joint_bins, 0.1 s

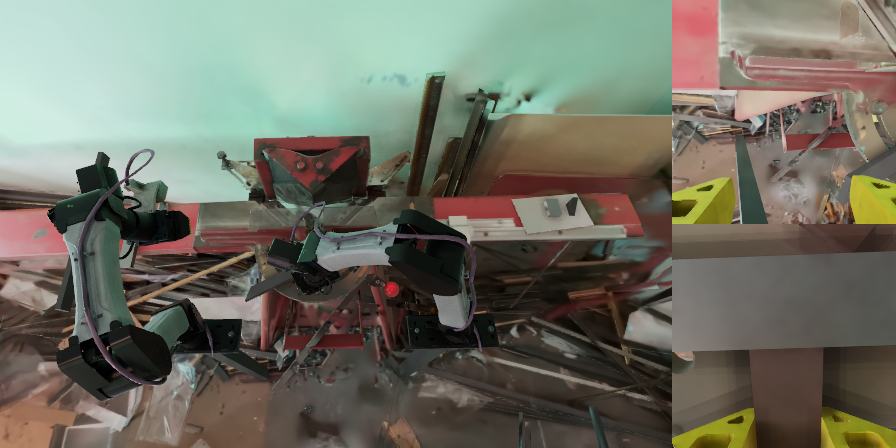R joints 71 110 68 -42 7 45, 130 20 15, 14 6 -99, 44 -90 1, 24. L joints 21 58 61 -77 20 13, 192 325 198, 36 -22 -91, 4 -97 25, 51. Camera -183 -44 919, 47 1 -88, -2 -100 -2

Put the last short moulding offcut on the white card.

128 128 128 128 128 128 0 129 123 128 124 132 128 140
